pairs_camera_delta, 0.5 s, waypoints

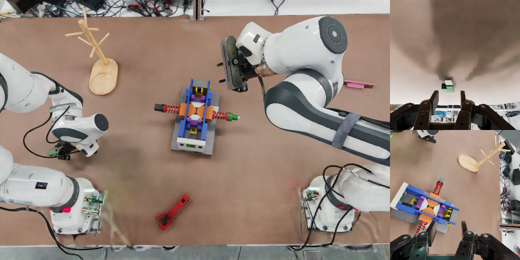R 86 -178 717, -46 -3 89, -17 -98 -13, 43. L -617 93 1038, -77 34 53, 17 92 -34, 38. Camera 1039, 0 -34 -94

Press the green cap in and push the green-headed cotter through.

R: rotation rx=+0.0 ry=-0.1 rz=+0.0 grip=+1 | L: position x=-7 y=+5 z=+14 rotation rx=+0.0 ry=-0.4 rz=-2.0 grip=-5
